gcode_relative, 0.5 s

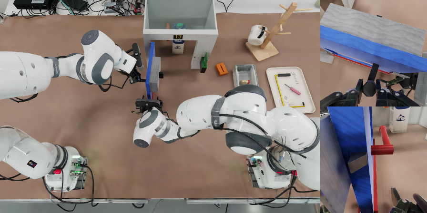R 353 86 23, 86 -7 -51, -9 -100 -1, 77. L 380 139 211, 9 -36 -93, -97 -24 0, 23. Camera -89 21 1043, 35 1 -94, 0 -100 -1

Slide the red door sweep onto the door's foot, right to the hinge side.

T1 G91 G1 X-1.9 Y-0.6 Z0.7 A0.0 B0.0 C0.0 S77.5
T2 G91 G1 X0.0 Y0.0 Z0.0 A0.0 B0.0 C0.0 S0.0
